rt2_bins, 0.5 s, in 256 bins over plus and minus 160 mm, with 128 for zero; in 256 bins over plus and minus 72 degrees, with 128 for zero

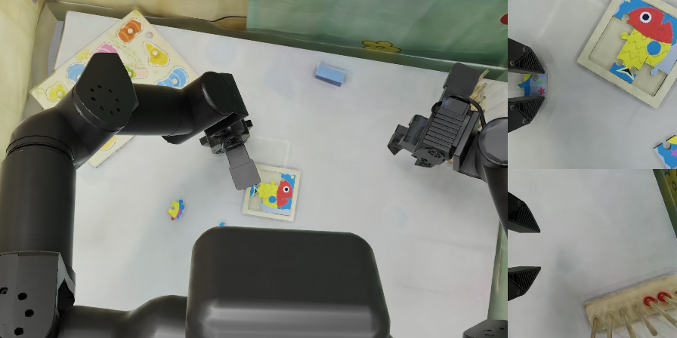R 365 -251 122, 0 0 -100, -34 -94 0, 41. L 358 106 13, 0 0 -100, -48 88 0, 27. Camera 107 19 1331, 15 2 -99, 13 -99 0

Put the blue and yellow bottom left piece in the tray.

0 128 128 128 128 128 128 152 101 111 145 128 128 112 223
